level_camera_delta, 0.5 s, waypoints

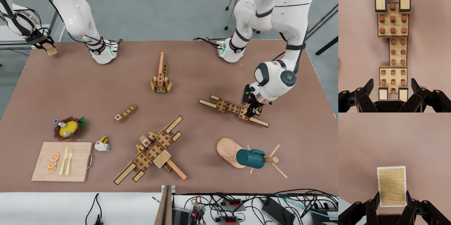R -1008 882 896, 0 100 0, -83 0 -55, 64. L 493 847 327, 1 100 -1, 37 1 93, 89. Camera 939, -2 94 34, 100 2 0

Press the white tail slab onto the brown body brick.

R503489494501500500459 L500500500500500500501
